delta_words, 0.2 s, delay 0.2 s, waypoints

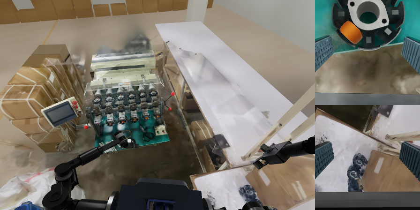R 533 765 346, 5 95 31, 79 -22 57, 84. L -225 1285 677, -2 91 42, 100 1 3, 84. Camera 1297, 1 73 68, 100 -1 0

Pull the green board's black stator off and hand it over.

R right 0 tipaway 0 L right 0 tipaway 0 close 21
